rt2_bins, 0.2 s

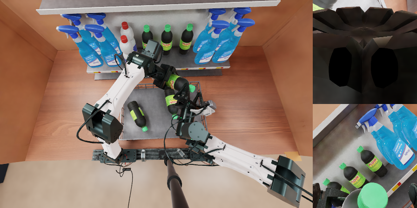R 270 -121 316, 96 -29 6, -17 -71 -68, 93. L 354 -56 237, -5 -73 -68, 81 -43 40, 63. Camera 64 27 792, 30 1 -95, -2 -100 -1

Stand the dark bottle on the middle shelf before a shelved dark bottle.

0 126 138 121 130 127 135 0 128 128 128 128 128 128 192
